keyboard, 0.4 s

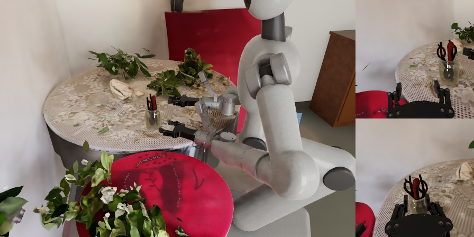R -28 579 1086, -99 -4 11, 11 12 99, 36. L -46 615 919, -89 -2 46, 46 12 88, 70. Camera 732, 0 53 85, 100 0 0

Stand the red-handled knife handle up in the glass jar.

esc
